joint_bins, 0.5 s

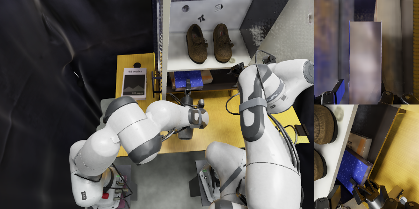R joints -26 -59 2 -158 32 120 29, 360 -354 412, 52 24 -82, -74 -34 -57, 62. L joints -74 32 15 -122 122 112 -73, 500 -192 199, 98 -18 0, 0 0 -100, 54. Camera -124 8 1118, 47 -1 -88, -6 -100 -2

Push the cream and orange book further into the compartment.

128 128 128 128 128 128 128 178 118 117 122 109 127 118 124 158
